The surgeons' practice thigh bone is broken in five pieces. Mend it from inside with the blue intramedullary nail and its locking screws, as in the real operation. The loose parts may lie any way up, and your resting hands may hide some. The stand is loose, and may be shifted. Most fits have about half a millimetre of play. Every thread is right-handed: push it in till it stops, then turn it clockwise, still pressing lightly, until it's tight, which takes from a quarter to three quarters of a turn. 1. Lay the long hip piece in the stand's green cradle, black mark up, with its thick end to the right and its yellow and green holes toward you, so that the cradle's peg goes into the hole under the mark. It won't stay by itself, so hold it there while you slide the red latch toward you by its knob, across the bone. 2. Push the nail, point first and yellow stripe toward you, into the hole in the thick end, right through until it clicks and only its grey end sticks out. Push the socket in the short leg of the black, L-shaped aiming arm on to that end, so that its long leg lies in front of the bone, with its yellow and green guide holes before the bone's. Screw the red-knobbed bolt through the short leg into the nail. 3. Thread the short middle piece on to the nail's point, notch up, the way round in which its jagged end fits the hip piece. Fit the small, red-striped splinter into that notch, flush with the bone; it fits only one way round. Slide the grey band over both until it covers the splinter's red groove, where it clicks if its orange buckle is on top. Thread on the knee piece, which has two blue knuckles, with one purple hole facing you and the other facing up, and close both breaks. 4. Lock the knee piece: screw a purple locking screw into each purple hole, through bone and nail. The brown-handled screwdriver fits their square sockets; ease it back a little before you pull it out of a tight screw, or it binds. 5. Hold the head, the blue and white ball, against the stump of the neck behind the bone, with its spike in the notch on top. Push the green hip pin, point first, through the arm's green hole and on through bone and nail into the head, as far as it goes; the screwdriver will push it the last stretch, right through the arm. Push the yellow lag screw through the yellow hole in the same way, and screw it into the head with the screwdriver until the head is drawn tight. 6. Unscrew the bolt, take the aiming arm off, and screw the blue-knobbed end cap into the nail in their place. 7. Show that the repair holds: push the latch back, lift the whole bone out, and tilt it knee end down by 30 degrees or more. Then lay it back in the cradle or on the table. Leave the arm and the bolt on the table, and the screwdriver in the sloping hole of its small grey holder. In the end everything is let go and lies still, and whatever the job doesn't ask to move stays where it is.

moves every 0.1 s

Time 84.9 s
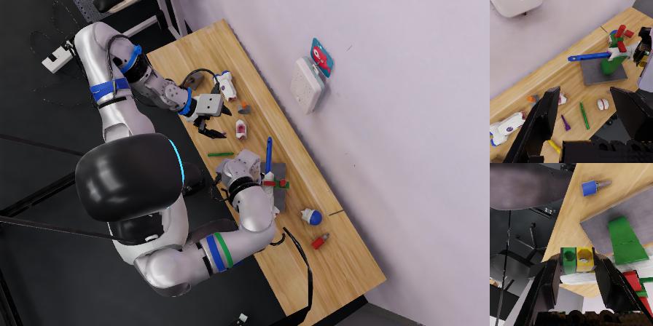C575 R504739290504596472559521578036e506674267 L489717335576564485479501402060e430650351

R500500496
R500500496
R500500497
R500500497
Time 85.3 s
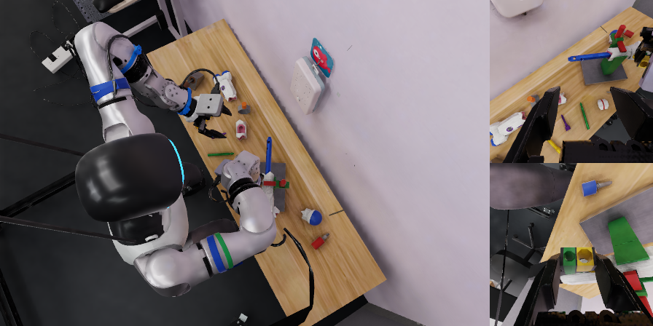C575 R504739290504596473558520579036e506674266 L489717335576564485479501402060e430650351

R501500497
R501500497
R500500498
hold
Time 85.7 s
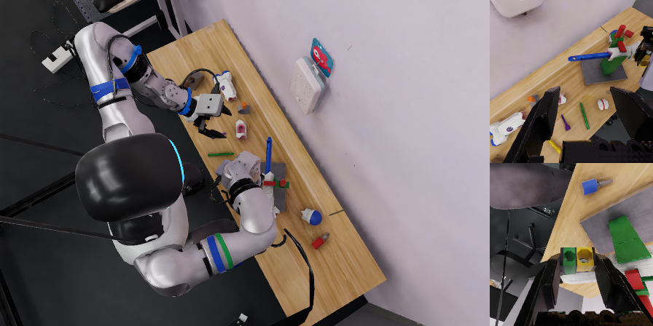C575 R504739290504596472559520578036e506674266 L489717335576564485479501402060e430650351

hold
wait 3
R500499502500501500490
R499499504501503501490
R499499504
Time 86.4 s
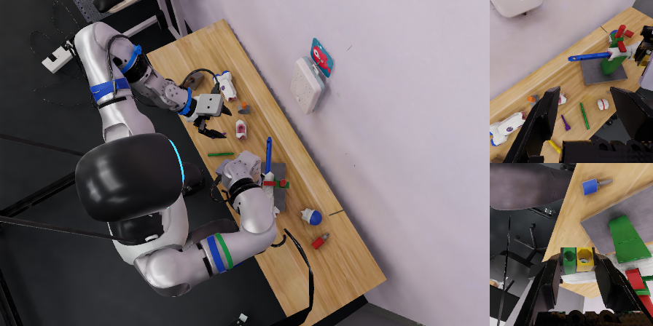C575 R504739290503596472560520578036e506674266 L489717335576564485479501402060e430650351

R498500503
R498500503
R498500505
R499500506
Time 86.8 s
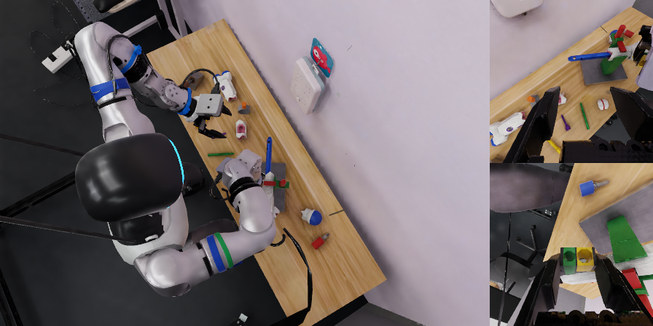C575 R504739291503596472561521576036e506674267 L489717335576564485479501402060e430650351

R499500507
R499499508
R499499509
R499499511
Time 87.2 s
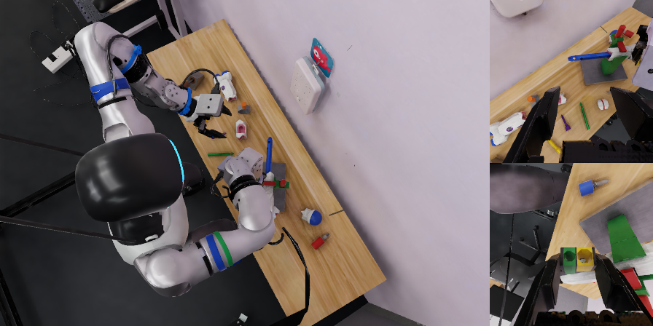C575 R505739291501595470563523574036e505674268 L489717335576564485479501402060e430650351

R500499513502497499490
R499499513503497499490
R499499512503496499490
R499498511504496499490
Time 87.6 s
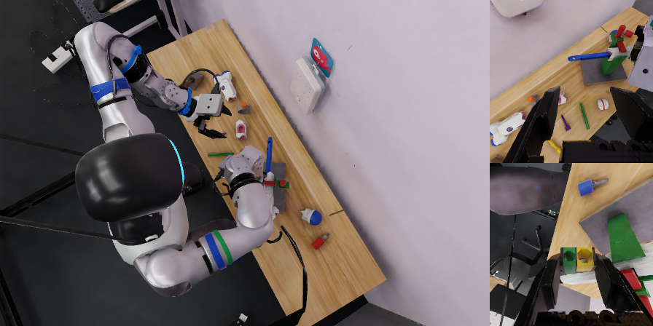C575 R505739291501595468564524573036e505675269 L489717335576564485479501402060e430650351

R500498511504495499490
R500498511504495499490
R500498511504496499490
R500498511504496499490
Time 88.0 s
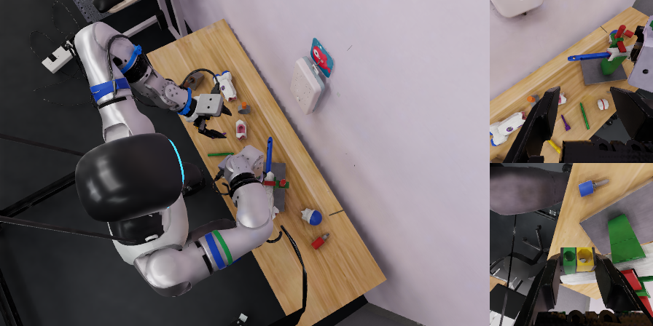C575 R504739291500595468564524573036e505675269 L489717335576564485479501402060e430650351

R500498511504496499490
R500498511504496499490
R500498511504496499490
R500498511504496498490
R500498511504496498490
R500498511504495499490
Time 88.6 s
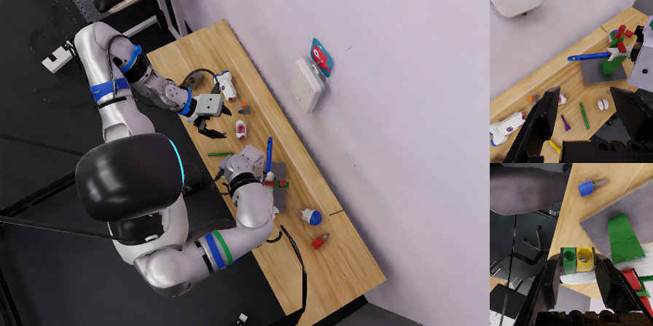C575 R505739291500595468564524573036e504675269 L489717335576564485479501402060e430650351

R500499508503496499490
R500499504502497499490
R500499501502499499490
R499500499501499500490
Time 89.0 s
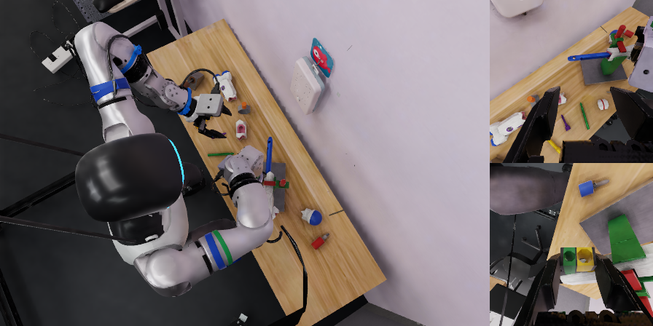C575 R504739291501595469563524574036e505675269 L489717335576564485479501402060e430650351

R500501498502496498490
R500502496504493495490
R500502497503494496490
R501501499502496497490
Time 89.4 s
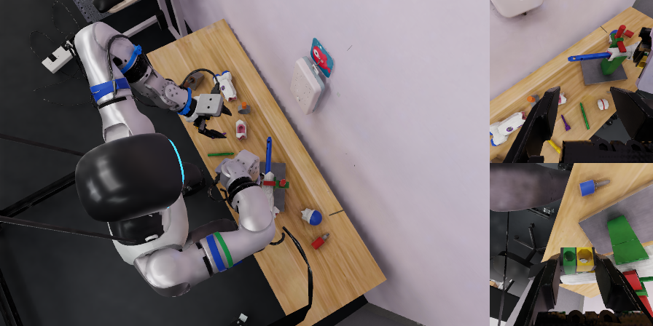C575 R504739290505596472560519578036e506674267 L489717335576564485479501402060e430650351

hold
hold
hold
hold
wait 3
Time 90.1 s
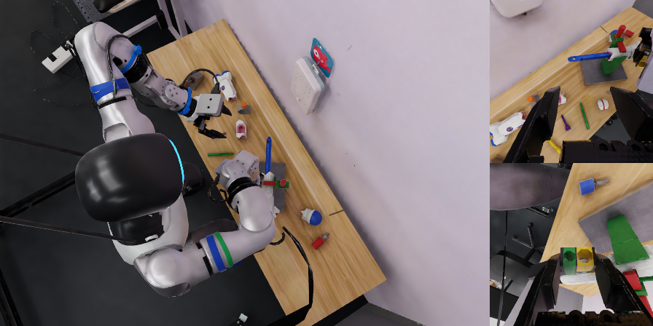C575 R504739290506596472559519578036e506674267 L489717335576564485479501402060e430650351

hold
R499500498
R499499495500500501490
R501500495500500502490
R502501497500499503490
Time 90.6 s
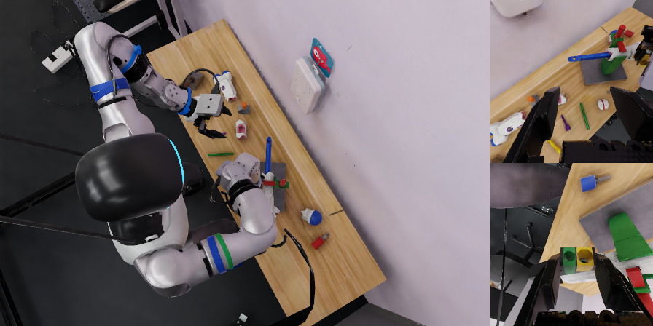C575 R505739289506596473559518579036e506674266 L489717335576564485479501402060e430650351

hold
hold
hold
hold
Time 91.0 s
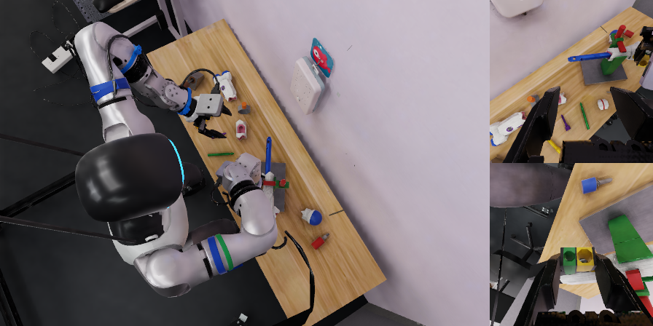C575 R505740289505596473557519580036e507674265 L489717335576564485479501402060e430650351

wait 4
R500500502
R501500504
R500500506
R499500508
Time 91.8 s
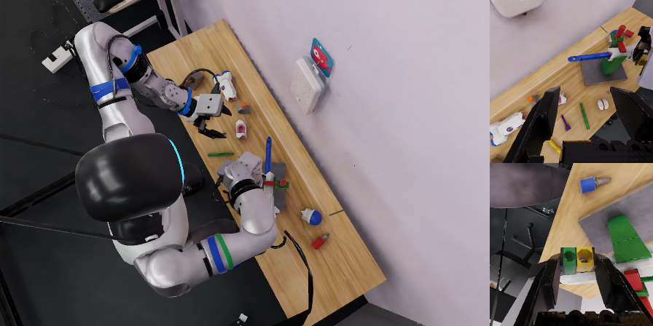C575 R505740290504596473558520579036e506674266 L489717335576564485479501402060e430650351

R500499508
R500498509
R500498510
R500498512502499499490
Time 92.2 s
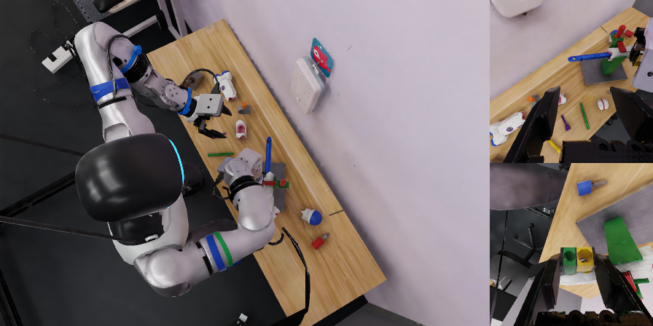C575 R505740292504596472558520579036e505675268 L489717335576564485479501402060e430650351

R500498509
R501498506
R500498505
R500498505
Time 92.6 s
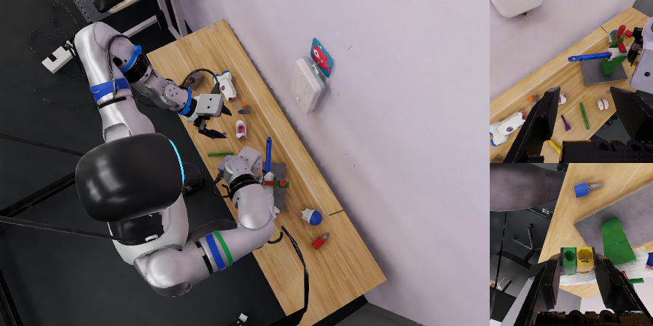C575 R505740293504596473559520579036e505675268 L489717335576564485479501402060e430650351

R500498504
R500499504
R500499503
R501499502
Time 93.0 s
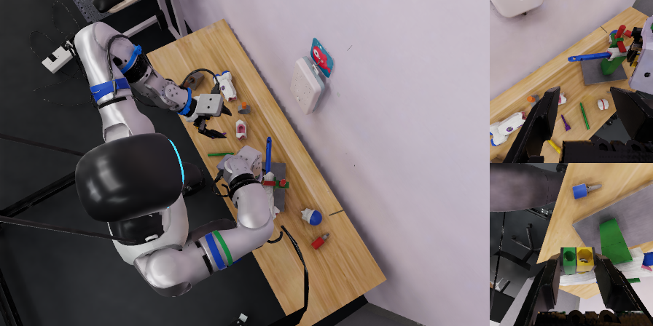C575 R505740294505596473558519579036e505675269 L489717335576564485479501402060e430650351

hold
R500500501500500500514
R500500501500500500512
R500500501500500500510
hold
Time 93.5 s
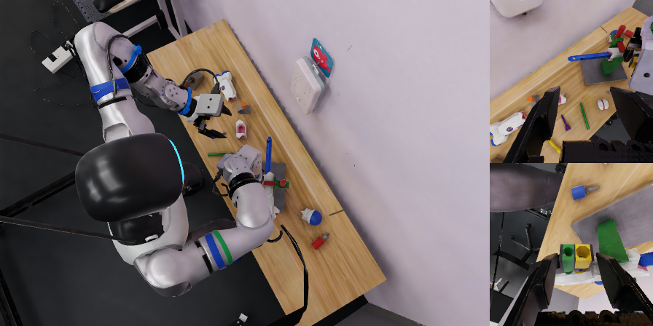C575 R505739294505596474557519580047e505674269 L489717335576564485479501402060e430650351

hold
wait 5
R499485503
R498470507
R505466499509511500496
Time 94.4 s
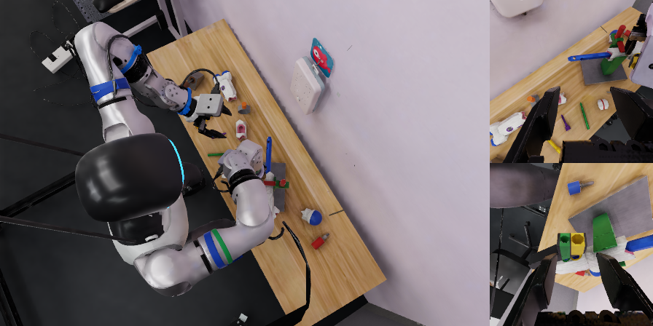C575 R507733296507597475559516579046e505671267 L489717335576564485479501402060e430650351

R511472487516522501495
R517487478522530500500
R516498478523532499500
R522505477524534498500
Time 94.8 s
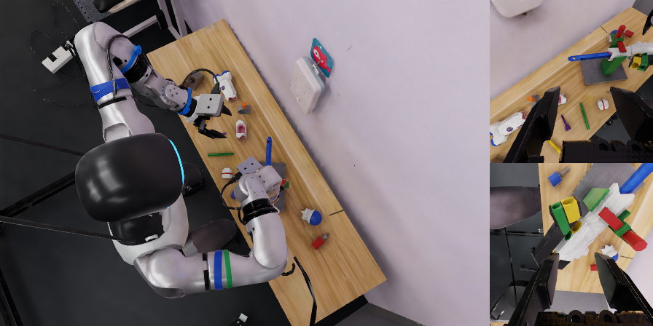C575 R515730286503600496585499552043e511673250 L489717335576564485479501402060e430650351

R525505479526534496500
R528507480527534495500
R528508482527533495500
R533507484527533494500
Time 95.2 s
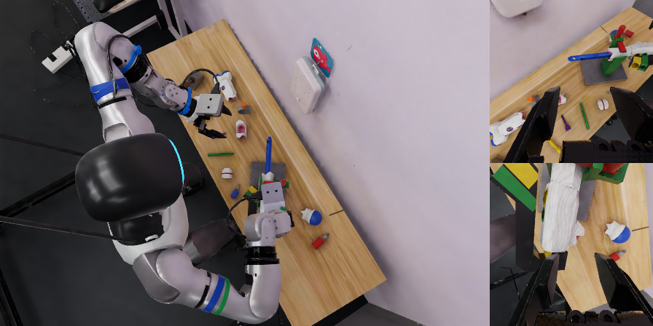C575 R522737275510597521599488508043e505686230 L489717335576564485479501402060e430650351

R535508483527534493500
R538509483528534492500
R540511480527535492500
R539515480528535492500
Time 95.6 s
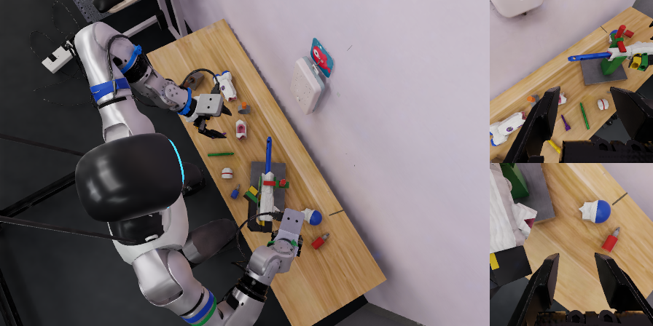C575 R532745266528587539592487462043e492698220 L489717335576564485479501402060e430650351

R539519477527536493500
R538528476527535493500e472522505
R540536473525535493500
R525525483517523495500
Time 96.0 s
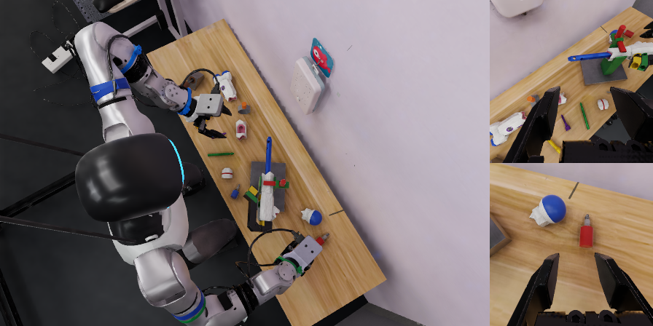C575 R544757259552573545567498426043e483706222 L489717335576564485479501402060e430650351

R511511491508511497500
R504497497503502497500
R499497502
R498497504
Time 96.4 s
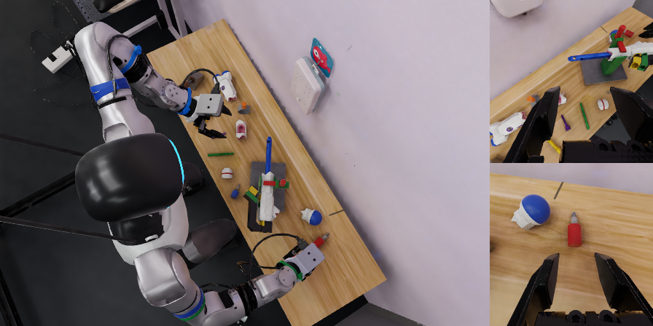C575 R546759256556570544562499422043e482707223 L489717335576564485479501402060e430650351

R498498504
R499497504
R500498502
hold
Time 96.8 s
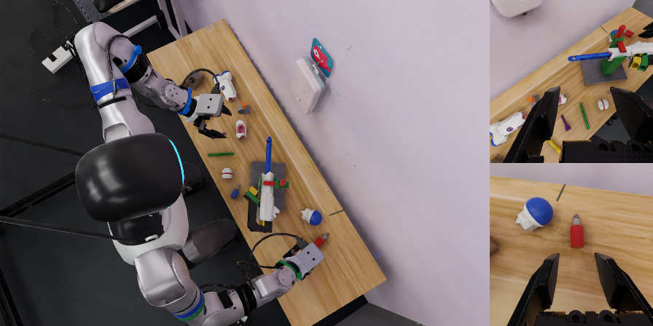C575 R546758257556569546563500422043e482707223 L489717335576564485479501402060e430650351

hold
hold
hold
R506511504
R513522508
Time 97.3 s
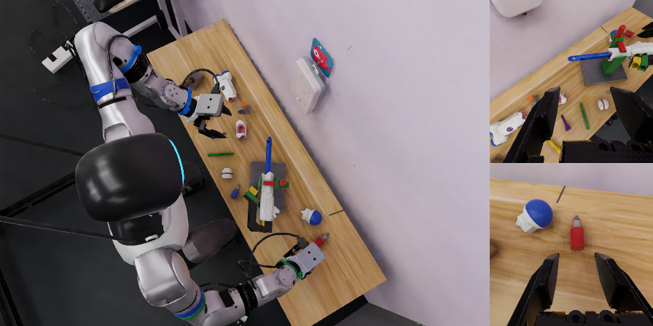C575 R548759258557568547562502422043e483707225 L489717335576564485479501402060e430650351

R513525507
R508523505497498501500
R506518504497498501500
R507515506
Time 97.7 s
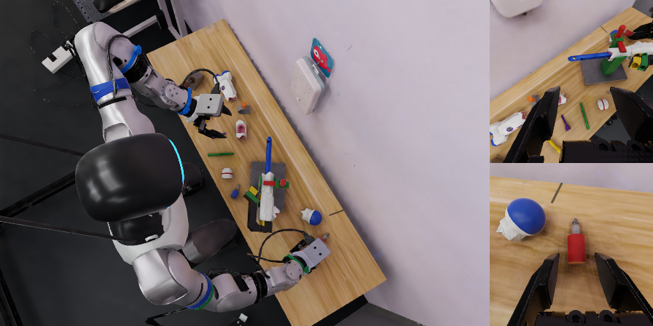C575 R552765261557568547562502422043e490706233 L489717335576564485479501402060e430650351

R502512502
R498509499
R498503500498498500460
R499501502499498500460
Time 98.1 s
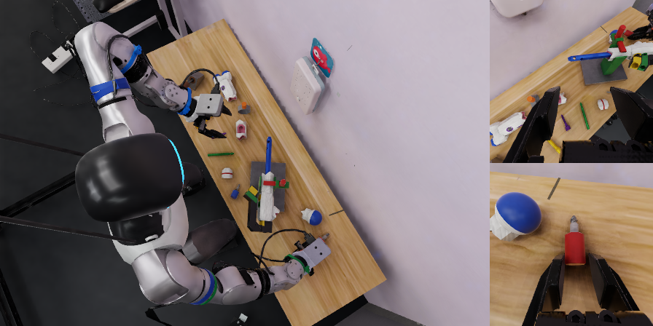C575 R553768261557568546562501422025e492705237 L489717335576564485479501402060e430650351

R499501503499498500473
R499501503499498500479
R499501502499499500479
R499501502499499500479
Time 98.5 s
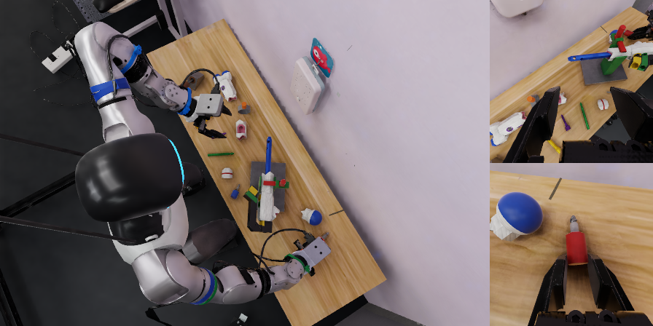C575 R553768261556568546563501422022e492705237 L489717335576564485479501402060e430650351

hold
hold
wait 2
R499490499 L510505476500501500500
R498479498499500499490 L519510452500502500500
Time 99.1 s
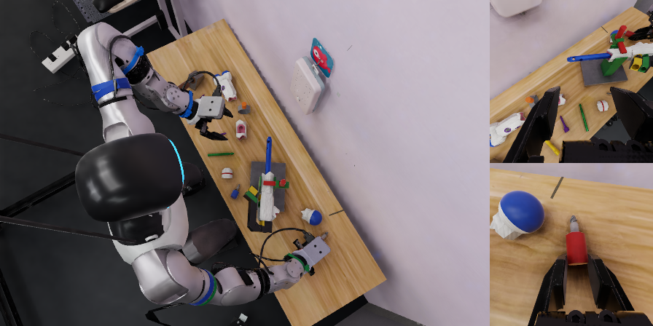C575 R551767261555570545564500423022e490706234 L491718330576563485480500402060e433654352

R488463494494494486490 L526512433499505500500
R482449495491488472490 L525511435501504500500
R476443498488483462490 L524512436502504501500
R475443500486481459490 L524512438503503501500
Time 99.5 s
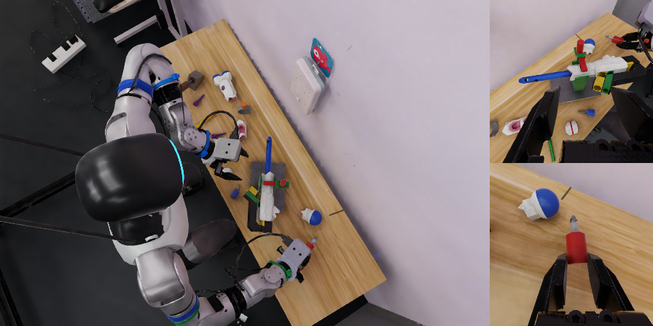C575 R542755256567560544569471434022e476707219 L501722304575562478473498404060e449676354

R474450499486480458490 L525513442504502501500
R472456498486480458490 L526514445504502501500e549547455
R470467496486480458490 L518509466503501500500e527528469
R467475494485480459490 L511502489
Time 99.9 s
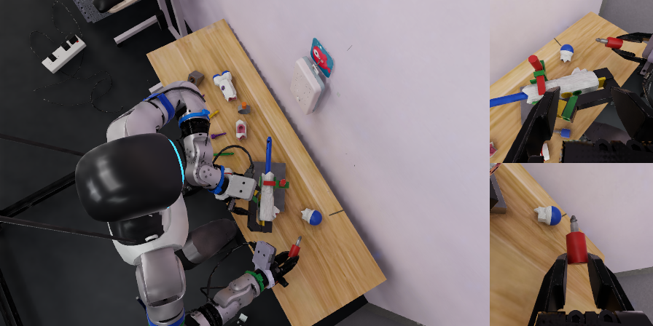C575 R533743254579533552557429459022e465702210 L508727287573564477470500405060e465692342

R464487493484479460490 L505498503
R462497491483480462490 L502496498
R461505490483480463490 L502496497
R460510489483481464490 L502496497
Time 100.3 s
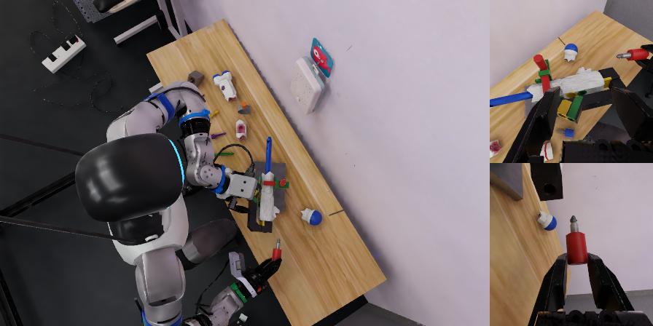C575 R522741251575507566522404485022e463701209 L508727288574564479471502404060e465692342

R473509497488488477490 L502496497
R485507504494494490490 L501497498
R495503505498499498490 L501498499
R498502504
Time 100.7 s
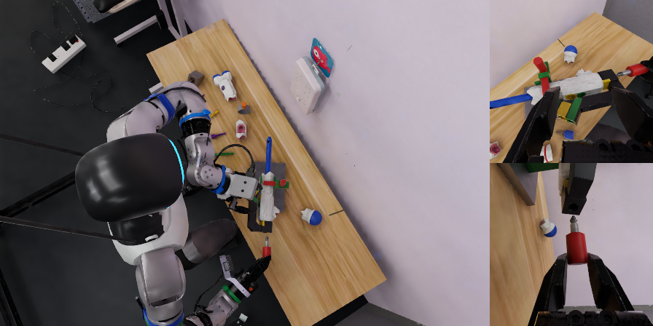C575 R517742253570501572508401493022e464703211 L508726287574564478471502404060e466692342

R498502501
R498501499
R498501498
R498501497
R498501497
R498501497
R498501497
R499500498
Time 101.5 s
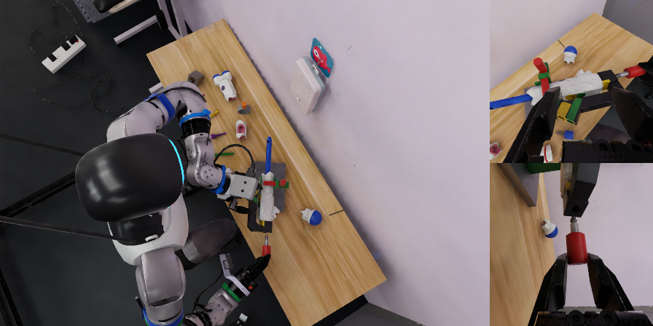C575 R517743254570502571508401494022e464703211 L508726287574564478471501404060e466692342

hold
hold
hold
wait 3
R499499501
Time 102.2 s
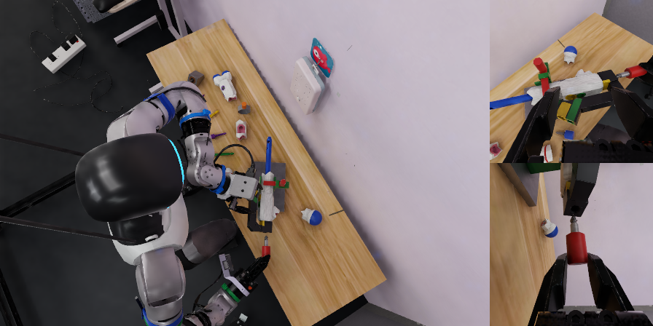C575 R517743254570501571508401494022e463703211 L508726287574564478471501404060e466692342

R498498503
R497498504500501500490
R497498504
R499498503
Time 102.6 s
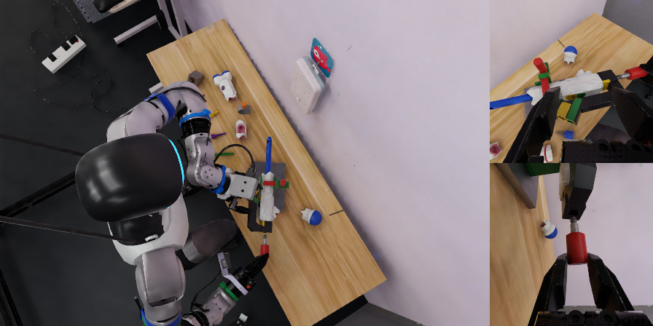C575 R516742255570502571508401494022e462703211 L508726287574564478471501404060e466692342

R500499502
R500500503
R500501505
R500501507
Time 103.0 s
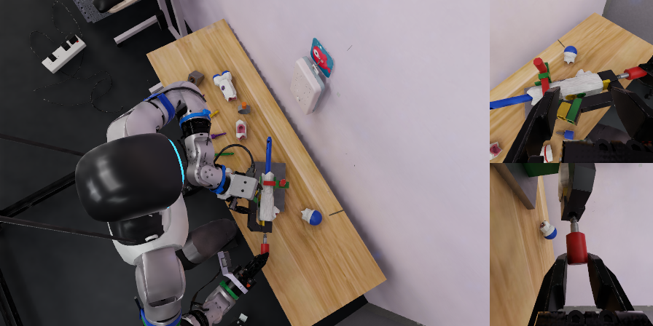C575 R516742255571501571508401494022e462703211 L508726287574564478471501404060e466692342

R499501508
R499501508
R499501508
R498501510
